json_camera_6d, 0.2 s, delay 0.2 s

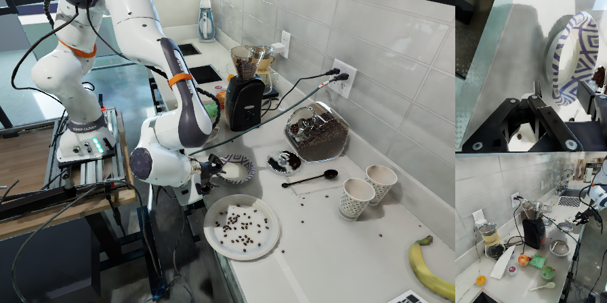R -28 89 870, 48 19 86, 44 -90 -5, 47. Camera 686, 0 -77 -64
{"arm": {"position": [-0.028, 0.089, 0.870], "rotation": [-0.759, -0.400, 0.513, 0.440, -0.897, -0.049], "gripper": 0.047}}

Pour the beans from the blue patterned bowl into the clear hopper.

{"arm": {"position": [-0.053, 0.036, 0.810], "rotation": [-0.762, -0.410, 0.501, 0.431, -0.899, -0.080], "gripper": 0.087}}
